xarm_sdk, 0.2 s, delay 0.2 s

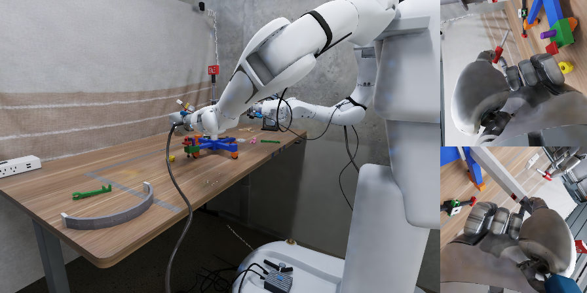R 565 18 209, 52 81 -29, -84 54 2, 14, tips -46 -150 231, -44 -171 231, -20 -142 134, 1 -143 131, 21 -149 123. L 606 152 205, 25 -97 0, 80 21 -56, 11, tips -61 155 216, -61 175 217, -32 149 122, -11 151 120, 9 157 112. Camera -16 916 329, 50 -82 -27, -85 -52 0
right.set_servo_cartesian([564.7, 18.5, 209.2, 176.7, 73.3, -126.0])
right.set_gripper_position(129)
right.move_thumb(-45.6, -149.9, 231.0)
right.move_index(-44.0, -170.7, 230.7)
right.move_middle(-19.9, -142.3, 134.2)
right.move_ring(1.1, -142.9, 130.8)
right.move_little(20.9, -148.7, 123.5)
left.set_servo_cartesian([605.7, 151.9, 205.2, -90.2, 56.0, -165.6])
left.set_gripper_position(101)
left.move_thumb(-61.2, 154.6, 215.8)
left.move_index(-61.5, 175.3, 217.1)
left.move_middle(-31.6, 148.8, 122.2)
left.move_ring(-10.7, 150.6, 119.7)
left.move_little(9.0, 156.5, 112.4)

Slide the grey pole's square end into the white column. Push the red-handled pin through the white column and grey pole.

right.set_servo_cartesian([564.7, 18.5, 209.4, 176.5, 73.3, -126.1])
right.set_gripper_position(0)
right.move_index(-43.9, -170.4, 230.6)
left.set_servo_cartesian([607.9, 132.2, 202.1, -76.8, 40.9, -153.8])
left.set_gripper_position(0)
left.move_thumb(-61.3, 154.5, 215.9)
left.move_index(-61.4, 175.2, 217.0)
